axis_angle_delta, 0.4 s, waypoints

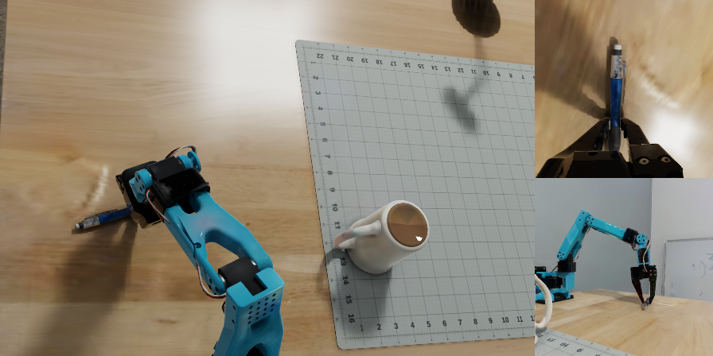R 242 93 13, 12 2 -99, 94 32 12, 9. Camera -31 237 784, 34 -36 -87, -14 -93 34

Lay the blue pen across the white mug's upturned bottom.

position: -0.8 -2.7 3.0; rotation: -0.07 0.16 -0.98 2.6; gripper: 0.0
